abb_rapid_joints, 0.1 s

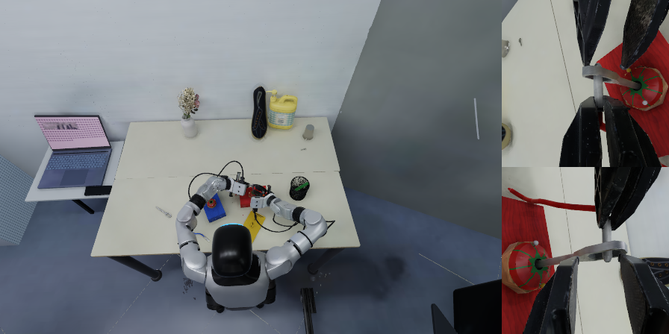R joints -82 -69 104 -8 26 -2 -18, 374 -84 130, 74 57 -34, 50 -14 86, 24. L joints -81 32 -68 41 -19 -18 -45, 391 -46 137, 25 -78 -58, -74 24 -63, 5. Camera -195 -49 1213, 54 -1 -84, -5 -100 -1
T_ROB_R: MoveAbsJ [-82.2,-69.2,103.9,-7.8,25.6,-2.1,-18.2], vmax, fine, tool0;
T_ROB_R: g_MoveTo 23.9;
T_ROB_L: MoveAbsJ [-81.4,31.8,-68.0,41.1,-19.4,-17.5,-44.5], vmax, fine, tool0;
T_ROB_L: g_MoveTo 4.9;

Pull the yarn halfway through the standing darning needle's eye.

T_ROB_R: MoveAbsJ [-82.3,-68.3,103.5,-6.3,25.8,-2.1,-18.3], vmax, fine, tool0;
T_ROB_R: g_MoveTo 23.5;
T_ROB_L: MoveAbsJ [-81.5,31.2,-68.2,40.4,-19.3,-16.4,-44.0], vmax, fine, tool0;
T_ROB_L: g_MoveTo 0.0;
